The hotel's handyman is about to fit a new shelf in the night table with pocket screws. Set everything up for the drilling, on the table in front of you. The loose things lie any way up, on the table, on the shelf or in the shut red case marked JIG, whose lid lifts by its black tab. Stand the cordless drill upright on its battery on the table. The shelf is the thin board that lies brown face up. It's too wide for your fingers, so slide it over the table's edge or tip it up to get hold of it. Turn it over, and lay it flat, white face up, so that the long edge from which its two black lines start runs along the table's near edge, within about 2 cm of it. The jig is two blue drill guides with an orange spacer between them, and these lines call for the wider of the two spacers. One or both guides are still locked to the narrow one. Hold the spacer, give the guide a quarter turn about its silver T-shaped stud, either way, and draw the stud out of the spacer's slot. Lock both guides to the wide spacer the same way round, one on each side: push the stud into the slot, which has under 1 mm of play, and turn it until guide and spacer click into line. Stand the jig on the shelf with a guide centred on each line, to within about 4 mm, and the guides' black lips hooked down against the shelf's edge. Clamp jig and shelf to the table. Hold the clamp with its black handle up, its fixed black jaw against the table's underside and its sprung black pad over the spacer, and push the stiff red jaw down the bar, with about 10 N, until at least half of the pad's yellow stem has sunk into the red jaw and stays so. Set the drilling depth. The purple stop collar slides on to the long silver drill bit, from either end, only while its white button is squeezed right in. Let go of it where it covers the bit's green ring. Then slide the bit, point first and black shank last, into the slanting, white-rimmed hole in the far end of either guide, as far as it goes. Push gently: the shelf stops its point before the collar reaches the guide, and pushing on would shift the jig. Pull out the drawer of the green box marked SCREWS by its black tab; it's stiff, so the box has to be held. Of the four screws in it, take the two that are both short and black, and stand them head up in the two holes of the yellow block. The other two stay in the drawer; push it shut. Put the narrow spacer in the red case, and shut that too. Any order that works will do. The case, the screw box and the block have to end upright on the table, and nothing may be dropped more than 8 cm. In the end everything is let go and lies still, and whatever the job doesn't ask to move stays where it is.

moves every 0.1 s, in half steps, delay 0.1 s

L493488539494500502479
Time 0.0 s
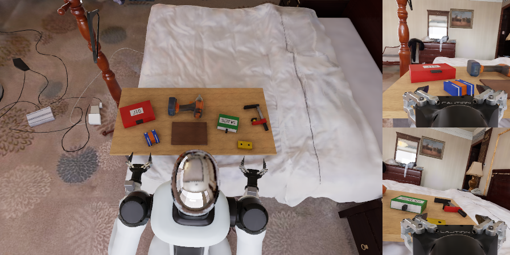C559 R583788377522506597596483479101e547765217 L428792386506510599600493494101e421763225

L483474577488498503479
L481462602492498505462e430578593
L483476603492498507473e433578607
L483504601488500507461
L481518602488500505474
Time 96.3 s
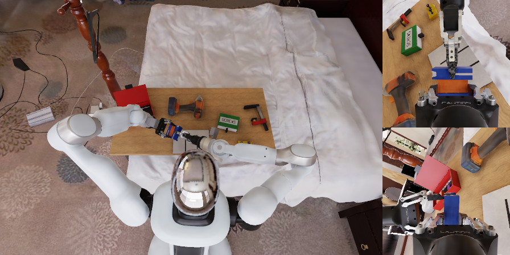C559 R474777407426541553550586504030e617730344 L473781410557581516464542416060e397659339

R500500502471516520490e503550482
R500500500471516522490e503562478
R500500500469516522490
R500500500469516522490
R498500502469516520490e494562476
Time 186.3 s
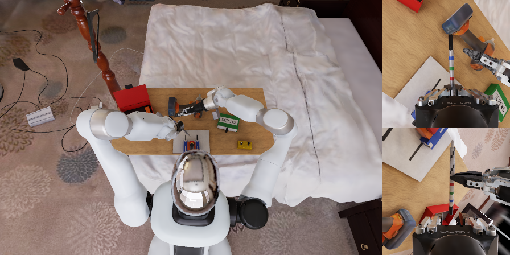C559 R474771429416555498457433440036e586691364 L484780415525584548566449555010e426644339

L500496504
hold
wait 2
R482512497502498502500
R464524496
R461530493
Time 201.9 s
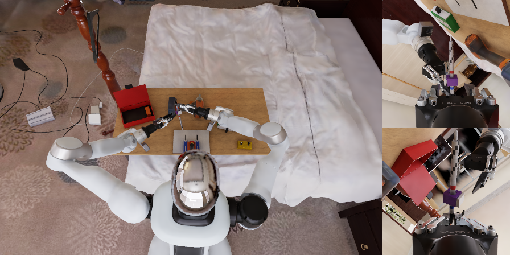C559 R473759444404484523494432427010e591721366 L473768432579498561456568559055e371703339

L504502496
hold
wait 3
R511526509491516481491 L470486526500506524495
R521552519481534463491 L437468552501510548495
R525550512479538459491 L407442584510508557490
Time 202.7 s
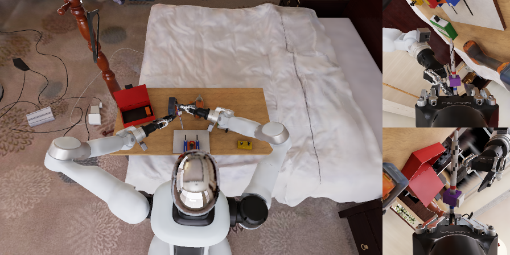C559 R475764446406494533480430431010e592717365 L471768432582509557452564560053e372699338

R518552505477534459491 L407452580508508560493
R520554505477534459491 L407460580508508560488
R523552510479536459491 L407462580508508560492
R521554509479536459491 L407470580506510560488e571416535
R517554509479536459491 L409470580506510562492e583422544
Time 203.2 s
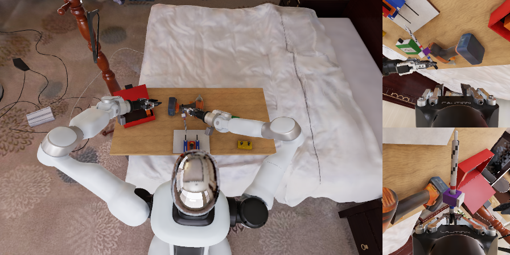C559 R483780452429536560435435461010e595700362 L450760450573548549434530568038e379679336

R515550507481532463491 L407476580506510562489
R512548505484526467491 L409478580506510560492
R505540492491514481491 L409488580506510562489
R499528482499504492491 L411492578506510562492
R503520484 L411494576506510560488
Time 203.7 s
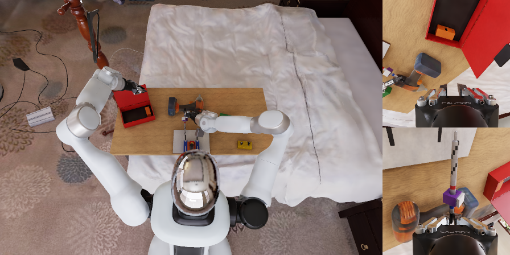C559 R486791452455560566414451486010e583692366 L430757466546576545435495576024e398666348

R501514490 L411496576506510560492
L413504576504510560490
L415508576504512560494
L415514574504512560489
L415516574506510560493
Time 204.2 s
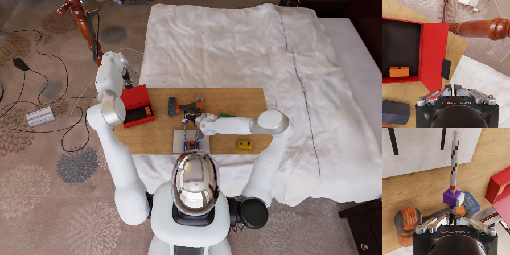C559 R486794450456560566414452486010e583693367 L406759485501589545459459582004e419671364

Re506508500 L451508547504506536500
Re506508500 L485502517501502510500
L494492504e490502497
L496496502e488500497
hold
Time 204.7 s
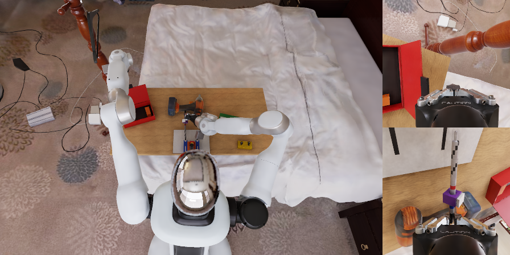C559 R486794450456560566413452486010e584694367 L397760492484587546472451582000e425678370

hold
hold
hold
hold
hold
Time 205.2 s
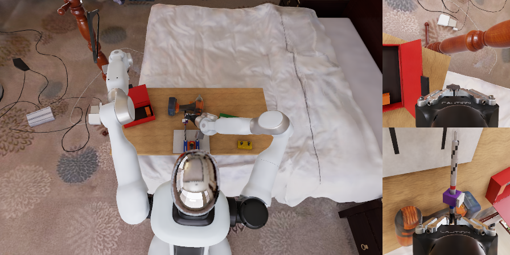C559 R486794450456560567413452486010e584694366 L398760492484587547471451582000e425678370

hold
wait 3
R500500496498500506491
R501502492499498512491
R503504490499496514491
R501504488499496514491
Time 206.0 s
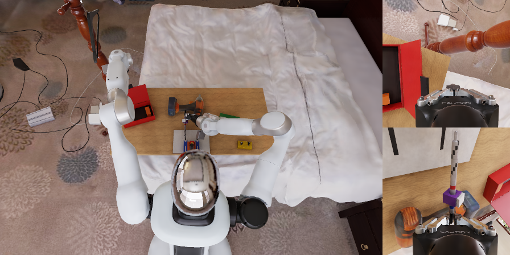C559 R487794450452558566416447486010e587696366 L397760492484587547471451582000e424678370

R501504488499496514491
R501504486499496514491
R501506484499498508491
R499506480
R495504478
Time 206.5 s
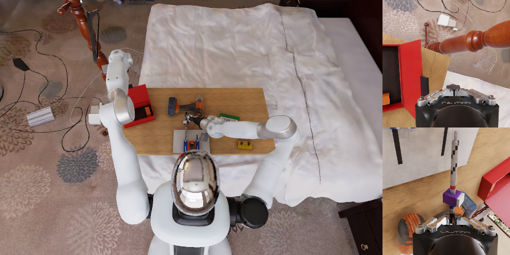C559 R487794447445553565422439484010e592700364 L397760492484587547471451582000e424678370

R499506478
R501508478
R501508478
R499506478
R499506478
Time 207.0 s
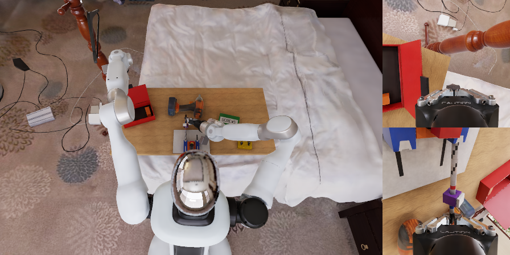C559 R487795443445553564422439484010e593700363 L397760492484587547471451582000e424678370

R500508474
R500510470
R498512464
R498512464
R499512462
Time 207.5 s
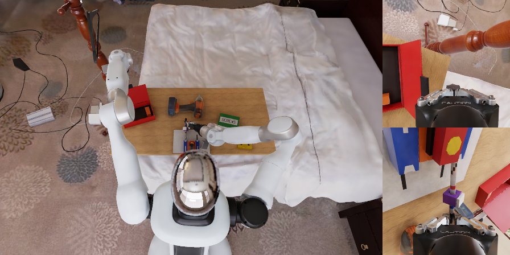C559 R487797438445553565422439484010e594700363 L397760492484587547471451582000e424678370

R499510462
R500512464e514516495
R498512464e516520495
R498508474
R497506480
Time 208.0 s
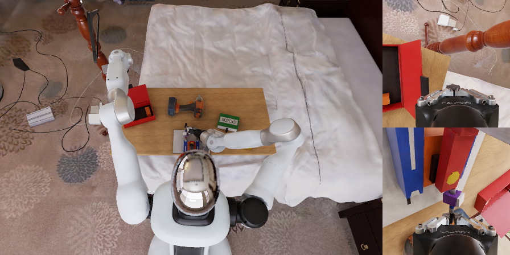C559 R487799430445553565422439484010e597702362 L397760492484587547471451582000e424678370

R499502488
R499504486
R499504490e510516495
R500504494e510514495
R500502496
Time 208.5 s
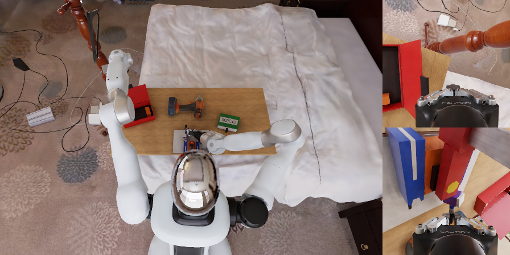C559 R487800427445553564422439484010e598704361 L397760492484587547471451582000e424678370

R498500496
R498500496
R498500496
hold
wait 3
R500500500500500500523
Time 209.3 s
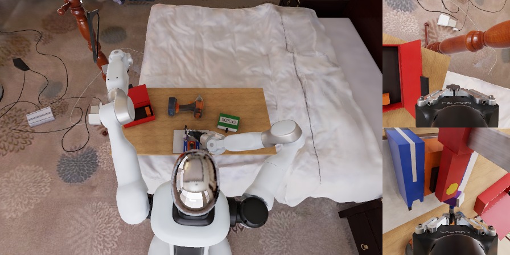C559 R487800427445553564422439484010e598704361 L397760492484587547471451582000e424678370

R500500500500500500523
R500500500500500500519
R500500500500500500505
hold
hold
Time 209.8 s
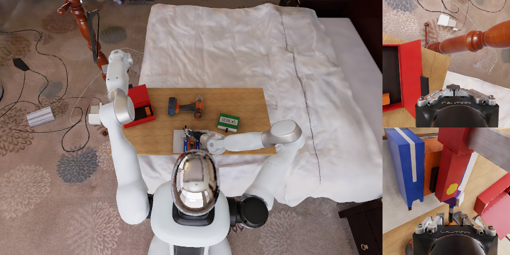C559 R487800427445553564422439484031e598704361 L397760492484587547471451582000e424677370

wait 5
L504524494
L505548490502502502500
L514548469
L519530457
L524498436e471442452
L528490416e466430436
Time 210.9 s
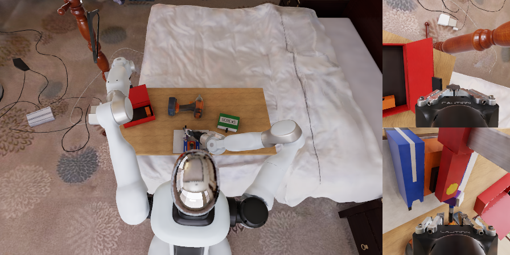C559 R487800427445553564422439484031e598704361 L399767489484586548472449581000e424674367

L540492407
L544506405
L537522401
L536532403
L534548408
